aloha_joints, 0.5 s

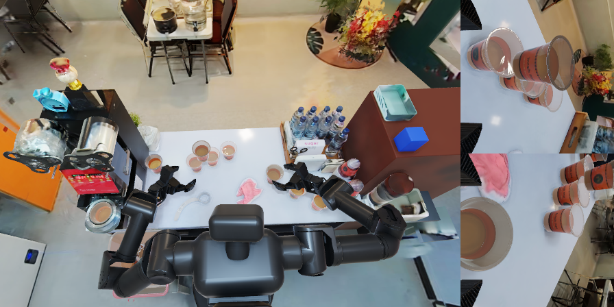R joints -19 -82 51 -111 -57 1 16, 435 -244 102, 53 64 -56, 77 -64 0, 105. L joints 15 42 10 -134 31 49 -25, 436 216 152, 64 -54 -54, -64 -77 0, 105. Camera -93 27 1328, 47 -2 -88, -4 -100 0
[0.268, 0.737, 0.176, -2.339, 0.543, 0.863, -0.441, 1.00, -0.324, -1.427, 0.889, -1.932, -0.995, 0.020, 0.274, 1.00]

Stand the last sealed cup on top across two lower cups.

[0.268, 0.737, 0.176, -2.339, 0.543, 0.863, -0.441, 1.00, -0.372, -1.281, 0.890, -1.859, -0.934, 0.089, 0.276, 0.81]
